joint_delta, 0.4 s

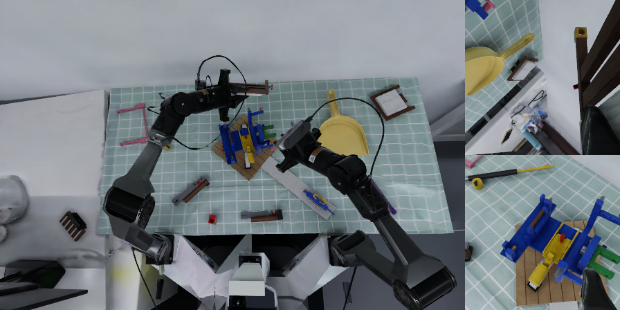R joints 30 64 -61 16 41 -23, 274 -94 308, 55 54 -64, 71 -71 1, 22. L joints -21 102 -94 -49 44 -65, 429 9 309, 45 -73 -51, 70 -7 71, 15. Camera 0 -11 1062, 30 6 -95, 1 -100 -6

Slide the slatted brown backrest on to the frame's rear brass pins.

R497503500500502501501 L498469572622459589485
